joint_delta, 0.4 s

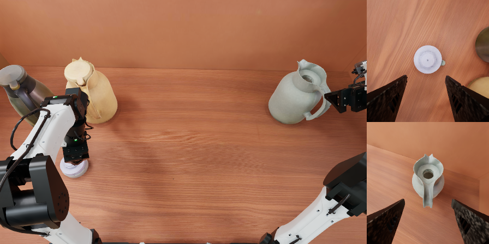R joints -41 124 133 -73 -41 -53, 440 -486 271, 68 28 -68, 38 -93 0, 93. L joints 8 103 78 -71 -20 -105, 293 349 113, -14 32 -94, 93 38 -1, 69. Camera 0 7 840, 50 -2 -87, 0 -100 2

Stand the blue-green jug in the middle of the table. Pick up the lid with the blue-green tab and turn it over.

R500500500500500500501 L503498502505480502501
